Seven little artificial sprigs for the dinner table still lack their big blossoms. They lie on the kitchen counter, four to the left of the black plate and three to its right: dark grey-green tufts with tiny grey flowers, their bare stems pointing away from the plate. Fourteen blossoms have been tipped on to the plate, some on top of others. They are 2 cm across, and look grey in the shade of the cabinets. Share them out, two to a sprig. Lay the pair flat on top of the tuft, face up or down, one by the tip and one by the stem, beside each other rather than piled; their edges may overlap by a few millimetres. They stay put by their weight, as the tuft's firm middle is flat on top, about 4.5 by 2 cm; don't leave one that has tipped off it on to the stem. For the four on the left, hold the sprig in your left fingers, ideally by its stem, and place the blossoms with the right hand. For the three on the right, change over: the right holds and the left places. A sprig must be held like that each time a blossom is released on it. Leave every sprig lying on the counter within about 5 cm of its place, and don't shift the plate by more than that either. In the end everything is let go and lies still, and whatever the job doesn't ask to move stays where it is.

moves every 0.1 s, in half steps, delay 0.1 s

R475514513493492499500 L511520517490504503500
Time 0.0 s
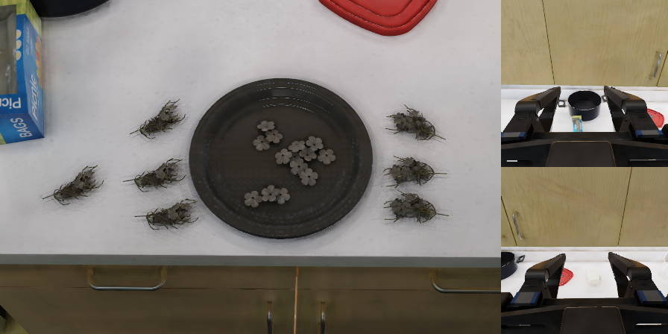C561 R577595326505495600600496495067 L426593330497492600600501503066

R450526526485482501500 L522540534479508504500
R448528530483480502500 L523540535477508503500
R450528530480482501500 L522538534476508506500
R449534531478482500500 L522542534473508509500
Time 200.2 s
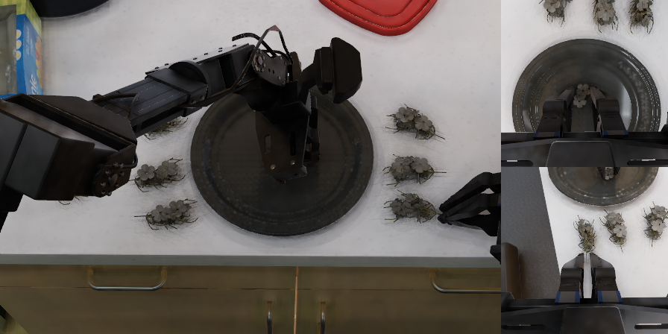C561 R549710351428567519526501597004 L513711373542590506501506400018

L502504495498500501494
L500504496498500501494
L500504496498500501494
L506478508504500498504
L511450521509500495500
L513444525511500494500
L535436507508492498500
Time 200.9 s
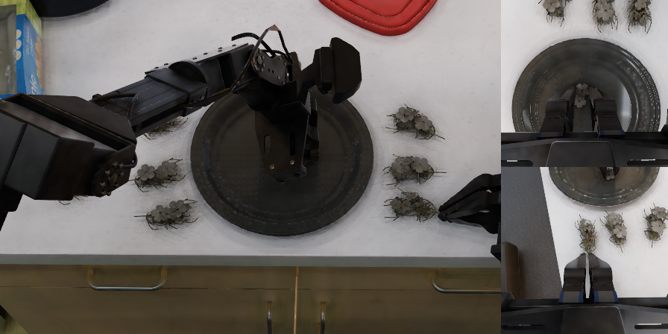C561 R549710351428567519525500597003 L513711373542590506501506400018

L554424492508482498500
L576430474505474497500
L589438463504472495500
L571450472507478496500
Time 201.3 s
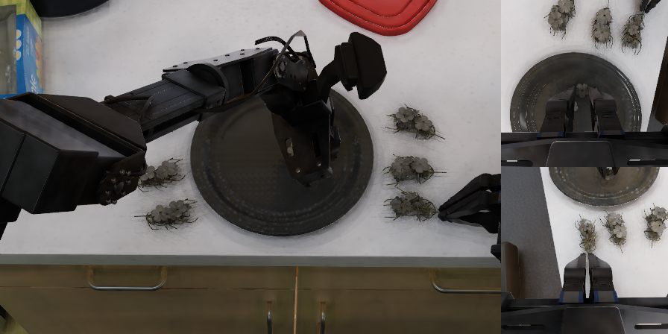C561 R549710351428567519525500597003 L521706368540591511517504402018

L567454476508476494500
L568456475507470492500
L560458482506476490500
L568458475505480488500
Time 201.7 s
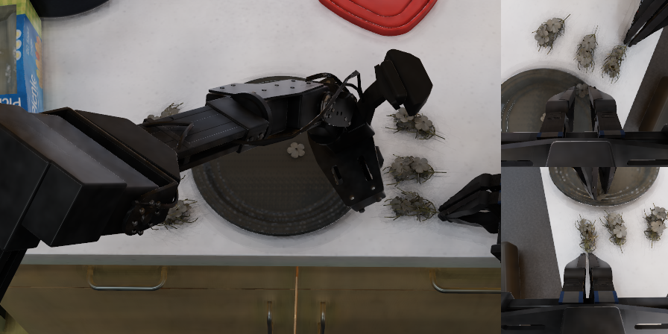C561 R549710351428567519525500597003 L530706361538591517533504406018

L567460476505478488500
L564462480507478487500
L551460489508488489500
L544464493506492490500
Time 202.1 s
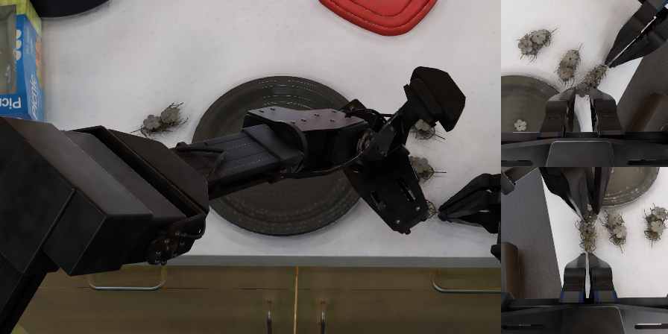C561 R549710351428567519525500597003 L538706355539589521544501410018

L538468496504492491500
L535472498504492491500
L537474494507496492500
L536476495507498492500
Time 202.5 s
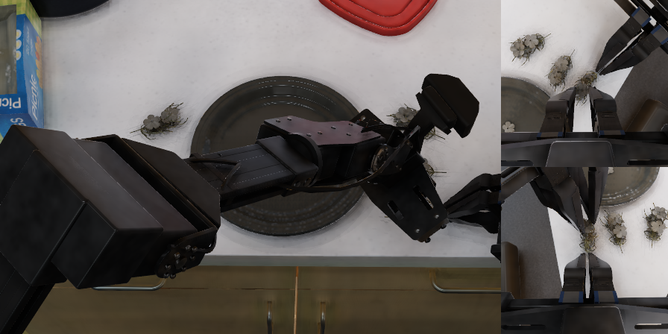C561 R549710351428567519525500597003 L541705353540589523549500413018

L531478495505498493500
L522488500504498495500
L516494505
L514498506
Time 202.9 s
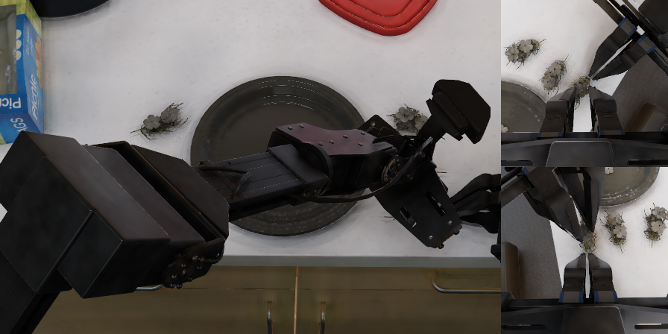C561 R549710351428567519525500597003 L543706352541588524550500413018

L517490507
L516488505
L513490502
L515488503
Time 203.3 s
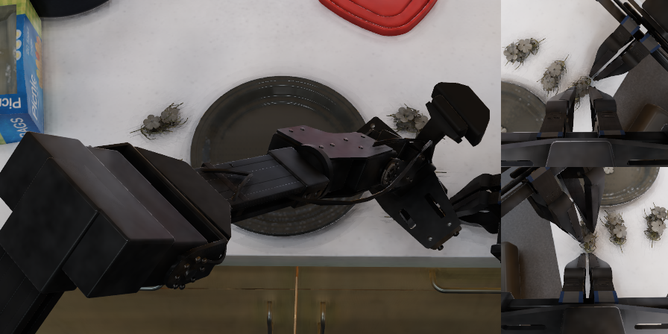C561 R549710351428567519525500597003 L544706352541588525550501413018

L513488502
L511490503
L511488503
L506492503
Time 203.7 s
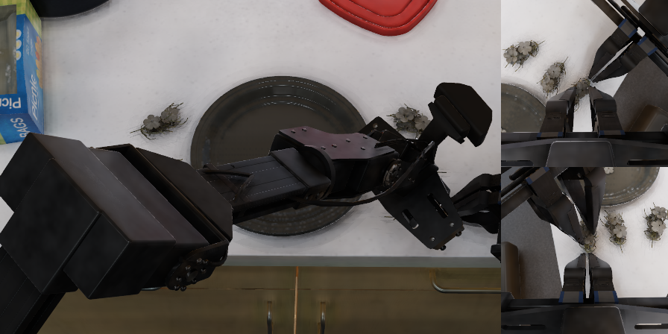C561 R549710351428567519525500597003 L545706353542587525550501413018

L504492503
L501494502
L501494502
L501496502
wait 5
L501498502500500500514
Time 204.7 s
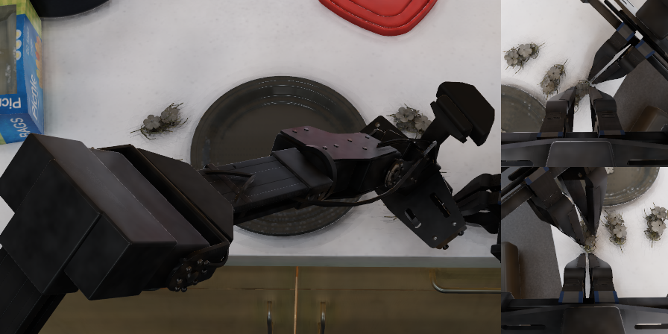C561 R549710351428567519525500597003 L545705353542587525550501413018

L501496502500500500511
L500498500500500500507
hold
hold
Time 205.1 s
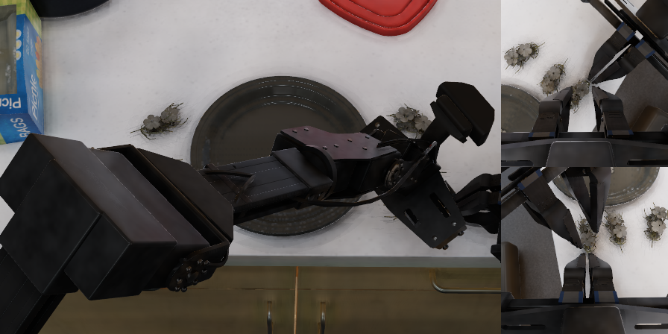C561 R549710351428567519525500597003 L545705353542587525550501413029

hold
L509472509503500496500
L516450517505500493500
L488454529504498495509
L455470539503494501509
L453488531499494503505
L440502536500494504500
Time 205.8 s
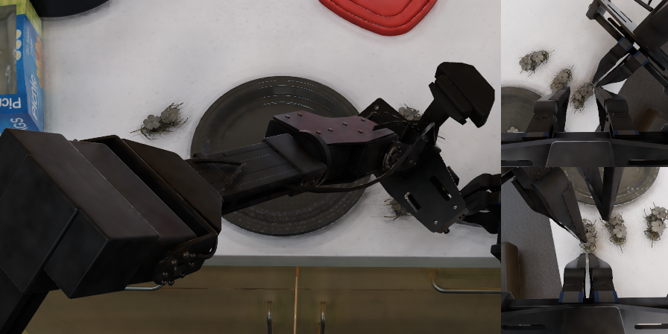C561 R549710351428567519525500597003 L542700357543586528552502414037

L432508533499496507500
L425510534500496509500
L418508543499494507500
L418510541499494507500
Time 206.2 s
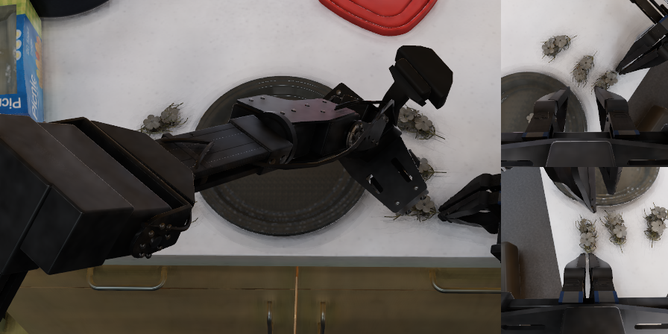C561 R549710351428567519525500597003 L531701363539587529553504415037

L420512537497492508500
L425514534497494508500
L433516528499494507500
L442514523498496505500
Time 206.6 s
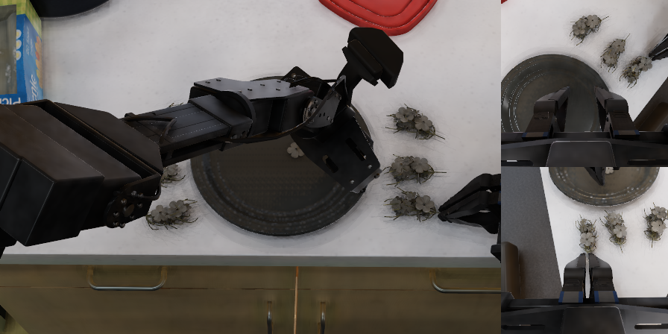C561 R549710351428567519525500597003 L519703370534589530557505418037

L451514519
L457514513497498504500
L464518510497496504500
L470518507
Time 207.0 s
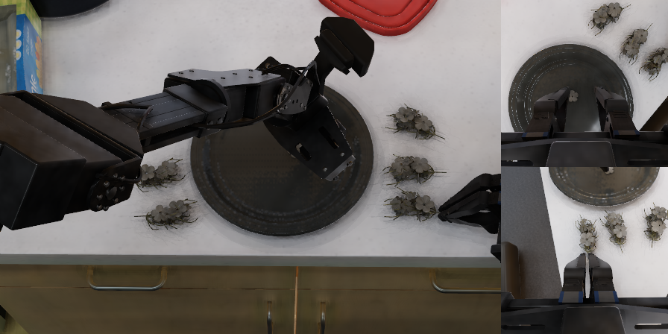C561 R549710351428567519525500597003 L514704373533589531558506419037

L474522502
L474524502496498505500
L472528499496498505500
L471530501496498505500
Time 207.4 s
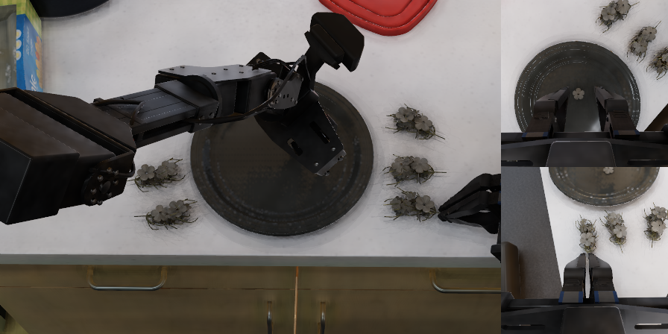C561 R549710351428567519525500597003 L511704375532589531558507419037

L475532500496496505500
L478530498496498505500
L484526495
L488524495
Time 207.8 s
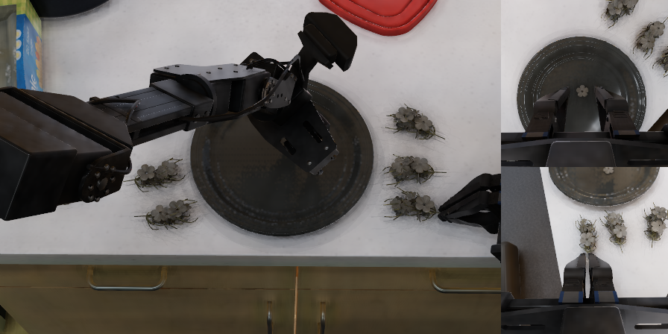C561 R549710351428567519525500597003 L510705375531590531559507419037

L488522495
L487524496
L487524496
L489518497
L493510499
